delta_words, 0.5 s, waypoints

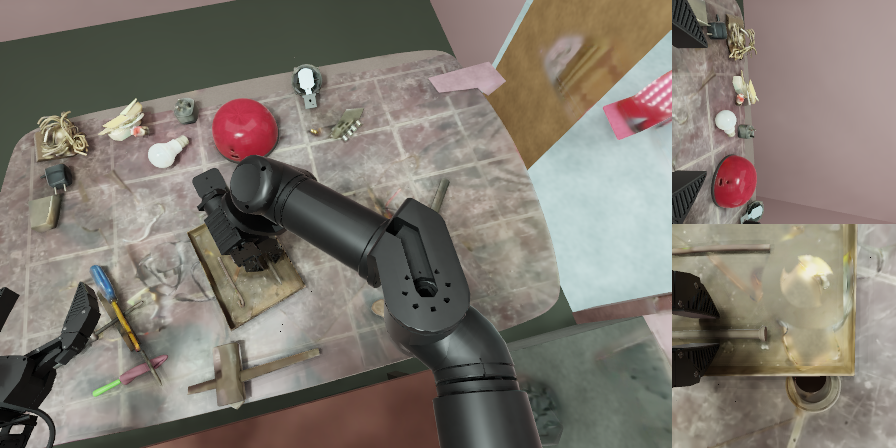R -151 749 190, 1 100 -1, 86 0 52, 25. L -421 533 107, -6 28 96, 100 -3 7, 106. Camera 774, 0 94 34, 100 0 0

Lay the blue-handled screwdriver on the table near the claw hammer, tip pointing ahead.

R right 19 up 57 away 2 tipaway 1 ccw 6 tipleft 1 open 18 L left 9 down 16 away 5 tipnear 13 cw 5 tipright 1 close 55
